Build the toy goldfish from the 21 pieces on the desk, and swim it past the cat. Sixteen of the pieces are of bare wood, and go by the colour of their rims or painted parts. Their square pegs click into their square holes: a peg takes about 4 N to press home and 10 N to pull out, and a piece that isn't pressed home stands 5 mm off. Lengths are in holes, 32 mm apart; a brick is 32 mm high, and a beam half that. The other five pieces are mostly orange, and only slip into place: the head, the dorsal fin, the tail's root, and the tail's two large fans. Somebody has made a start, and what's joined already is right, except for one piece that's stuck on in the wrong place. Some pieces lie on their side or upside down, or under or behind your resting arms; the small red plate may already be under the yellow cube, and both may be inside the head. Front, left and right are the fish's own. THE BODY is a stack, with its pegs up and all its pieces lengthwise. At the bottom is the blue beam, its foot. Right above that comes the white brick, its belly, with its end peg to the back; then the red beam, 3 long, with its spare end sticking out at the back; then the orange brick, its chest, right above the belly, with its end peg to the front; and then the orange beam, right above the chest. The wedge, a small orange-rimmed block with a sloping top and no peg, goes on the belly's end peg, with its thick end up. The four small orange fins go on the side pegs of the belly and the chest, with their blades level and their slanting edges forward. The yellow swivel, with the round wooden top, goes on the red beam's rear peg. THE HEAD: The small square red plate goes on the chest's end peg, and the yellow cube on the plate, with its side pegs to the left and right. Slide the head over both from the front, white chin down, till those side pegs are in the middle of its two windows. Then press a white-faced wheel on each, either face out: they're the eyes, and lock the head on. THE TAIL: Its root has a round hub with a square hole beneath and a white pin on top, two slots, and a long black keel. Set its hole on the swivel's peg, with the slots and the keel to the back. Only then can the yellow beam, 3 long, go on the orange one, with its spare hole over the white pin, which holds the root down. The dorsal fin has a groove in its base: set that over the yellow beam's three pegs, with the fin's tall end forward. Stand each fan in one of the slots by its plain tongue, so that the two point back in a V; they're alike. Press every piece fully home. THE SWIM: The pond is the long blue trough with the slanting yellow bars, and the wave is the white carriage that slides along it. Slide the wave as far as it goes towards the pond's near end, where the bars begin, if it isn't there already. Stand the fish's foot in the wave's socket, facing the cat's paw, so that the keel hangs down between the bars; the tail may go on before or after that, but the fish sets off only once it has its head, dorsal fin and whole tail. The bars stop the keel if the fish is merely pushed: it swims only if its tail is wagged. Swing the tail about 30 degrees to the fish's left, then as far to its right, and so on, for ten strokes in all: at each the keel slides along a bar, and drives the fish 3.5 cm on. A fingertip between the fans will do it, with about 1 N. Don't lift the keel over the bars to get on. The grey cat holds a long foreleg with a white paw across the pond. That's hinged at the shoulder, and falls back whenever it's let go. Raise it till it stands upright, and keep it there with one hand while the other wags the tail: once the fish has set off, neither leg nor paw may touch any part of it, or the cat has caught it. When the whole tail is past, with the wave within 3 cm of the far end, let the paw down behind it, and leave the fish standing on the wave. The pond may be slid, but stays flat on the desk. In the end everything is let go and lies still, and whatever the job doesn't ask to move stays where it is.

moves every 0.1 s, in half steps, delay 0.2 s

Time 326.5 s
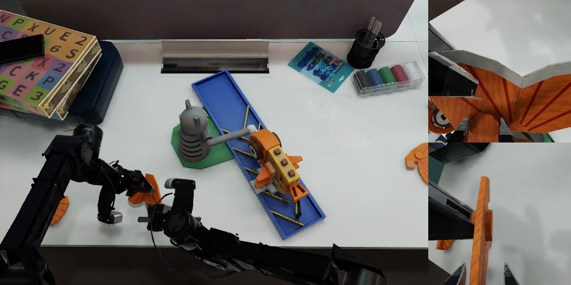C562 R458705319436548561570569520027 L458702326567575497431563534022

R490498509
R491498507
R488500509
R488502510
R488502510
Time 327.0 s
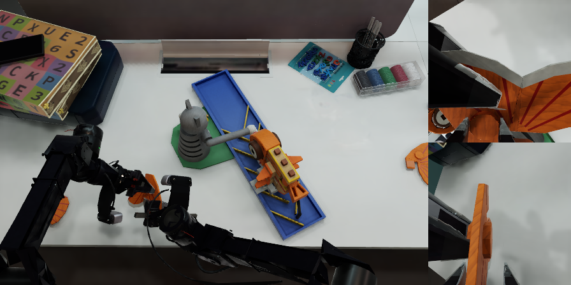C562 R456706322437547561570569519027 L458702326567575497431563534022

R491500507
R496496505
R497494503
R497494501
R497494501
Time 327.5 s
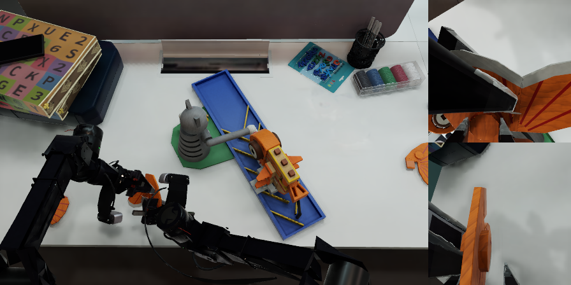C562 R455708323437547561570569519027 L458702326567575497431563534022

R497494501
R497496501
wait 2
R499498497499500504500
R499496496495500507500
R499498496495500507500
hold
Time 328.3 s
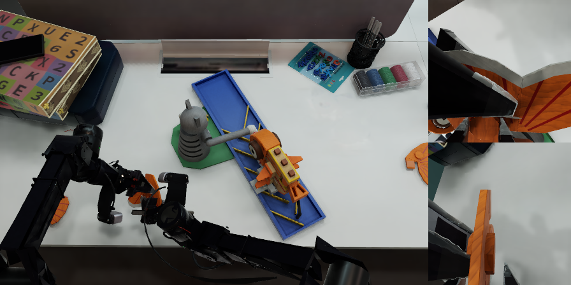C562 R454707324436547561569569520027 L458702326567575497431563534022

R500496500
R502496501
R503496499
hold
hold
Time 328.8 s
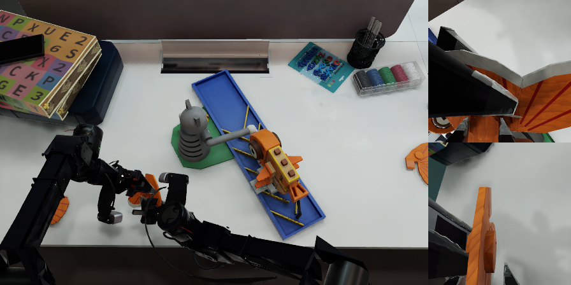C562 R454707323435546560568571519027 L458702326567575497431563534022

hold
R500500500500500500473
R500500500500500500473
R500500500500500500487
hold
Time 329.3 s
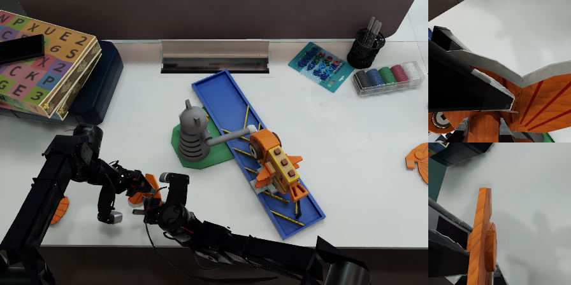C562 R454707323435546560568571519009 L458702326567575497431563534022

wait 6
L502500501500500500516
L500500500500500500516
L500500500500500500513
hold
hold
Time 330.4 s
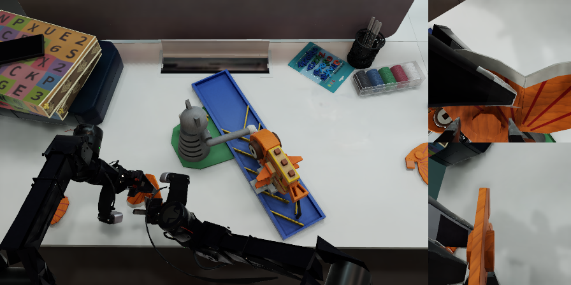C562 R454707323435546560567572518004 L459701326567574497431564534035

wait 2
L491496501
L485492501
L479482499
L475476498
R522498497498498493496 L472470496
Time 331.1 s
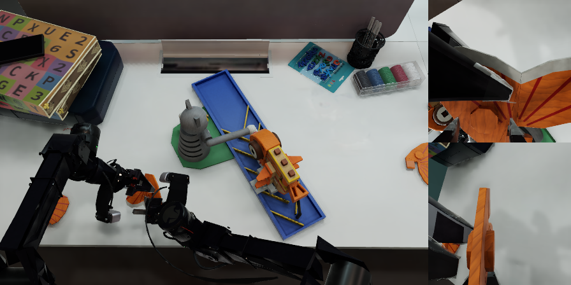C562 R454706323434546560567572518004 L457700327567574497431563534036

R542496496496498488496 L470468496
R565492496494498481496 L476474496
R577496493492496476496 L481480493
R560500492493496478496 L489488494
R560500492493496478496 L493494495
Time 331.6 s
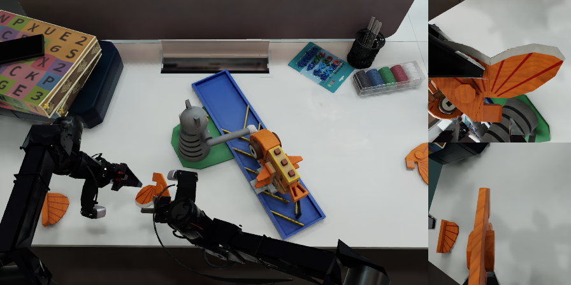C562 R462703322436551558571568518004 L451693327567574498431563534036

R570500489490494475496
R580494490490496475496
R582496491490496473496
R581498488491494471496
R582496489491494471496
